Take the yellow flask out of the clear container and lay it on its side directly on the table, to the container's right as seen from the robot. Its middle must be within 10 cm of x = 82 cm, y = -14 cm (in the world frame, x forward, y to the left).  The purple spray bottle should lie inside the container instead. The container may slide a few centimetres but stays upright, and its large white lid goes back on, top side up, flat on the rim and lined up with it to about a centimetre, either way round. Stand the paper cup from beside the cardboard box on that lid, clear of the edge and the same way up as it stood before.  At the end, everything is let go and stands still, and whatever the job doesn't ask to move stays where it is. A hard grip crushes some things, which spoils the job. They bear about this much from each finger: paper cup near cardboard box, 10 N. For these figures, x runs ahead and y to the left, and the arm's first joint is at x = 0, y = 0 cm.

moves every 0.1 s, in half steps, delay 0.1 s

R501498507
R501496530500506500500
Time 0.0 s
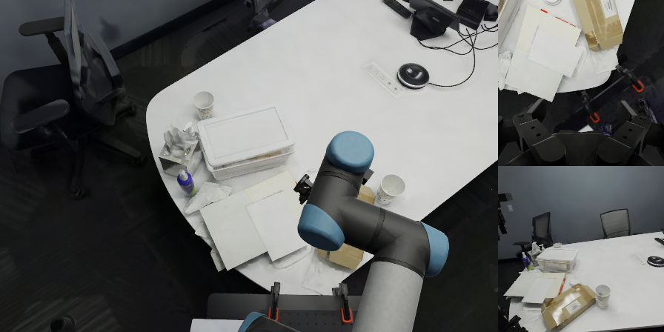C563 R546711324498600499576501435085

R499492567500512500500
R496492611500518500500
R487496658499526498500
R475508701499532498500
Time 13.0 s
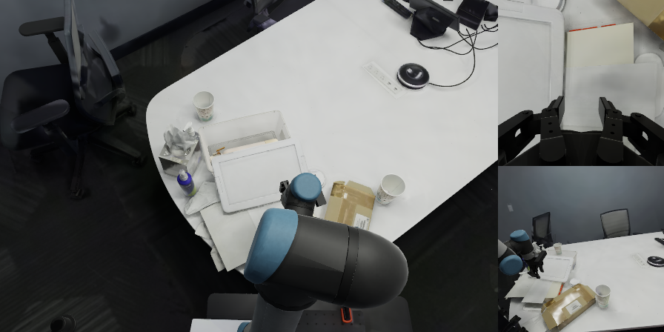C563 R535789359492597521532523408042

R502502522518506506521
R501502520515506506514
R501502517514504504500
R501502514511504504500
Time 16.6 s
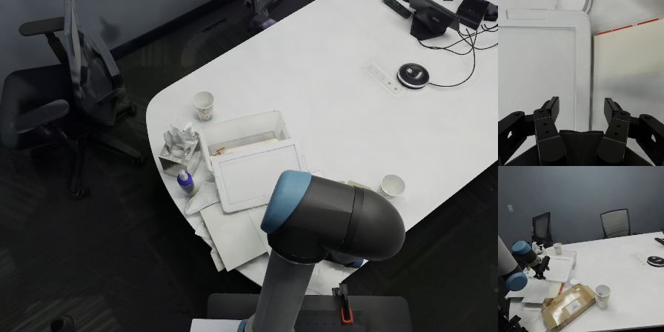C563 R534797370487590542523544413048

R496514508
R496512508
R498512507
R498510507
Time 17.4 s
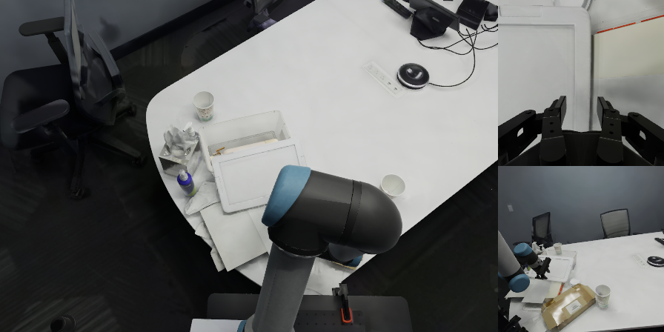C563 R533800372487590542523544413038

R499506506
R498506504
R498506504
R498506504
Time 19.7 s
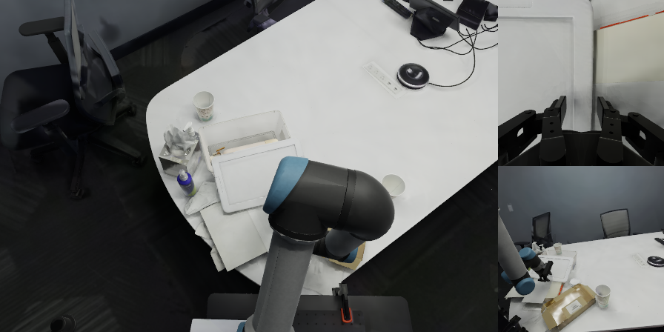C563 R532809376487590542523544413038

R498516507
R498512504
R500506503
hold
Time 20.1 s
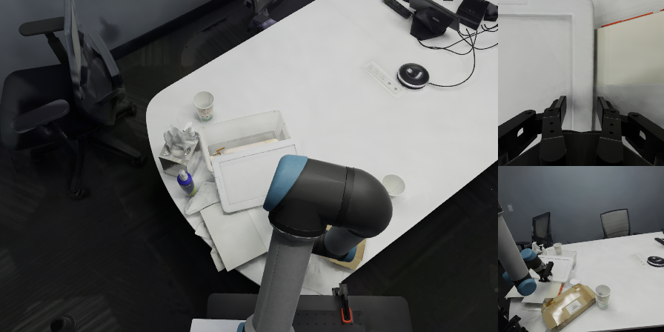C563 R531811376487590542523544413038

hold
R500502500500500500462
R500500500500500500462
R500500500500500500462
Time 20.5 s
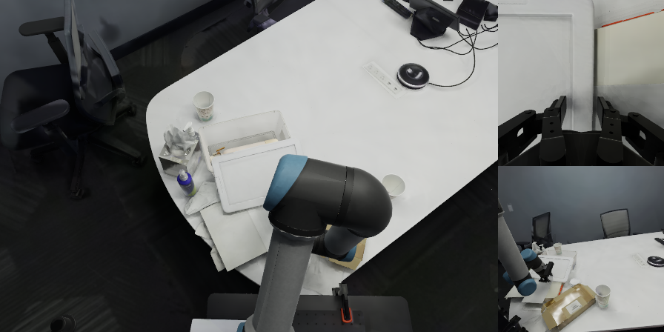C563 R531811377487590542523544413038

hold
R500500500500500500469
R500500500500500500483
hold
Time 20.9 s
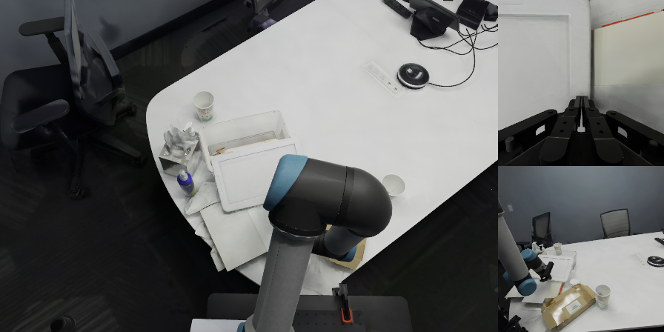C563 R531811377487590542523544413001

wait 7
R502488496
R501478492
R503466488
R504460486
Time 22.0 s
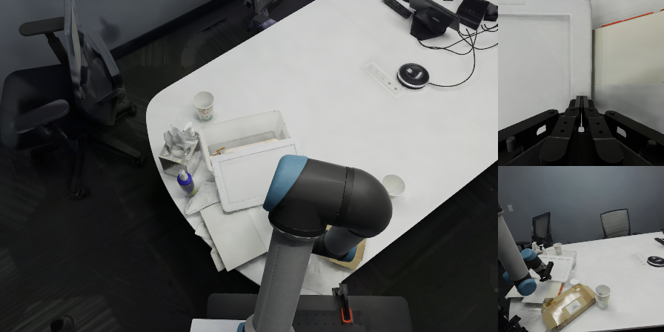C563 R531810376487590542523544413001

R504466489
R504476492
R502484496
R503490498
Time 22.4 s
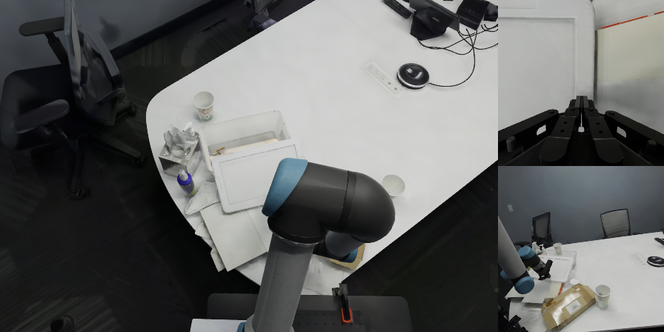C563 R531806375487590542523544413001

R502494499
R502496499
hold
hold
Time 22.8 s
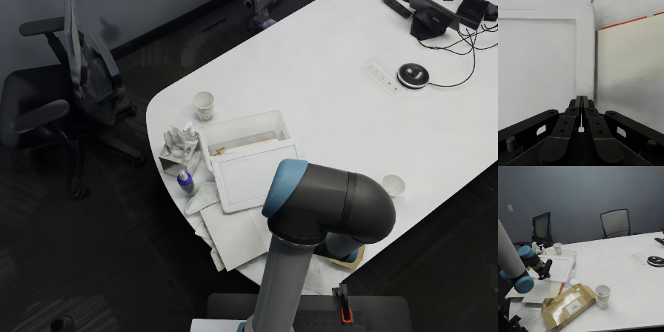C563 R532806375487590542523544413001

hold
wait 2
R500506500501500502516
R501512502503500500516
R501516502504498502516
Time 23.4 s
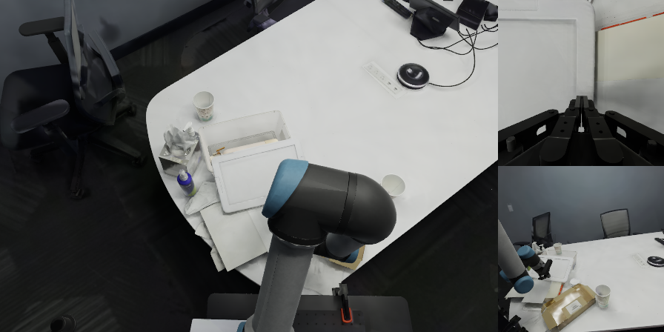C563 R532805375487590542523544413001

R501520502504498502534
R501522502504498502528
R501520502504500502518
R501520502504500502518
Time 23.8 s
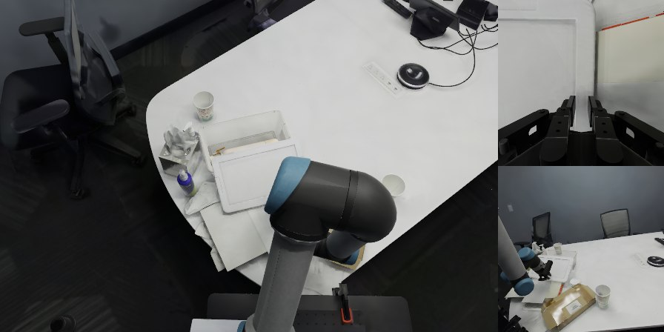C563 R532807375486589544524546414020

R500516500504500502511
R498516501
R498514501
R497514502
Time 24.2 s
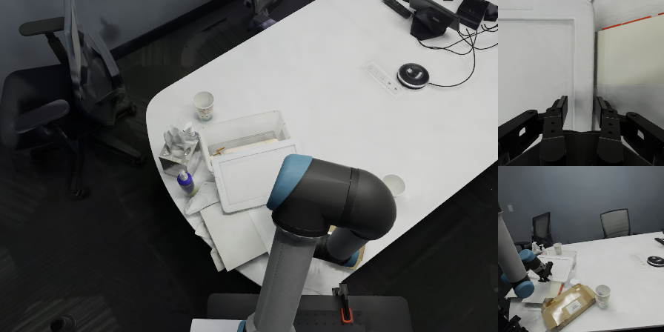C563 R532809376485588545523548415035

R498514504
R498512504
R498512504
R498512504
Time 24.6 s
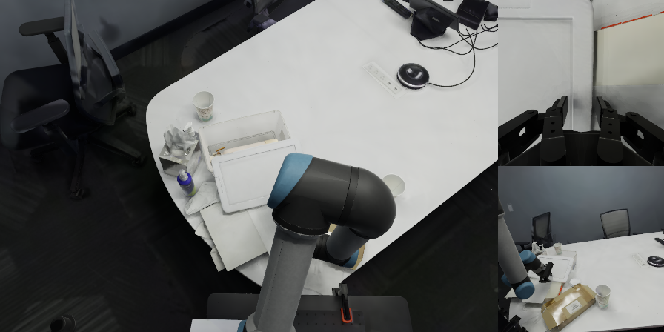C563 R532810376485588545523548415035

R498512504
R497512505
R497510505
R497510505
